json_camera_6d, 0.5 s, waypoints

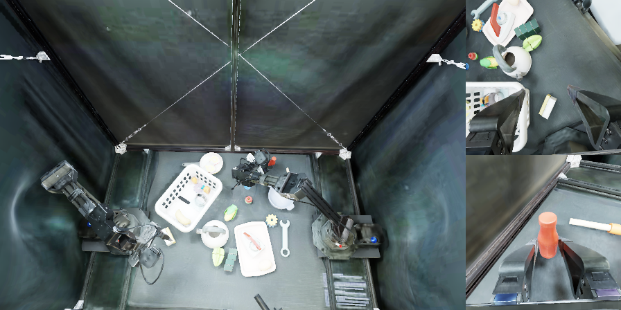R 193 42 1338, 82 -20 53, 46 79 -41, 28. L -249 342 968, 57 45 69, -50 85 -14, 61. Camera 1248, 1 -45 -89
{"right": {"position": [0.193, 0.042, 1.338], "rotation": [0.339, -0.576, -0.744, 0.455, 0.793, -0.406], "gripper": 0.028}, "left": {"position": [-0.249, 0.342, 0.968], "rotation": [0.648, 0.268, -0.713, -0.505, 0.852, -0.138], "gripper": 0.061}}

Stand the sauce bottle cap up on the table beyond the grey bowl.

{"right": {"position": [0.194, 0.042, 1.344], "rotation": [0.309, -0.557, -0.771, 0.462, 0.796, -0.390], "gripper": 0.000}, "left": {"position": [-0.249, 0.342, 0.968], "rotation": [0.647, 0.270, -0.713, -0.507, 0.851, -0.138], "gripper": 0.061}}
